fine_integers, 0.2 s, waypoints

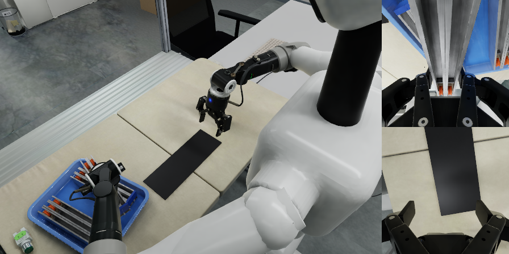R 352 -115 131, 4 20 -98, 98 -18 1, 89. L 484 280 121, 51 -8 -86, 17 99 1, 43. Camera -22 428 881, 43 -50 -75, -76 -65 0
35225,-11477,13103,-23039,-19243,-2470,8871,48440,27992,12142,2202,25890,-529,4322

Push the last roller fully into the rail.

35243,-11489,13106,-23035,-19242,-2468,8898,49639,30007,12787,855,25811,-114,48
